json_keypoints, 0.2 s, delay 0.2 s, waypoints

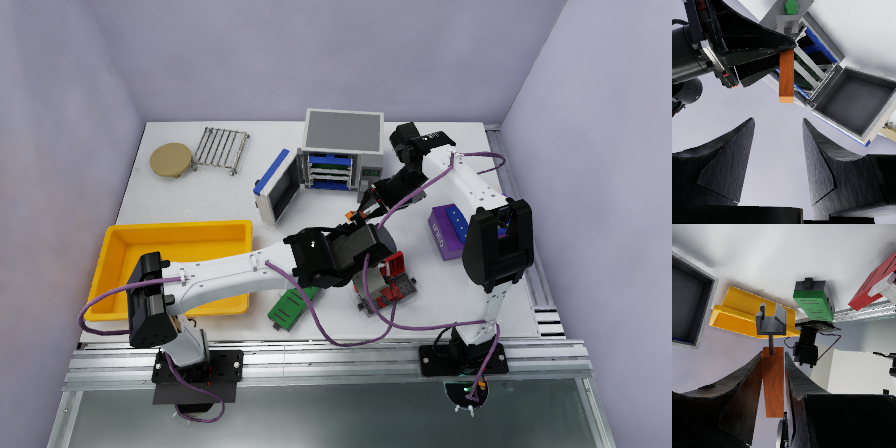R 305 -80 163, -10 52 -85, -85 -49 -20, 18. L 238 -45 241, 67 -31 -67, -26 75 -61, 46. Camera -168 7 956, 49 -2 -87, -3 -100 1
{"right": {"points": [316.5, -141.9, 265.3, 321.2, -70.5, 167.0, 288.8, -89.0, 159.5]}, "left": {"points": [156.6, -8.8, 321.9, 228.9, -20.8, 221.4, 246.2, -70.1, 261.2]}}

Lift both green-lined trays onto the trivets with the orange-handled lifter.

{"right": {"points": [317.7, -142.0, 267.5, 314.5, -74.3, 168.0, 297.6, -84.2, 163.8]}, "left": {"points": [158.3, -10.1, 321.3, 231.1, -21.2, 220.9, 248.7, -71.1, 261.1]}}
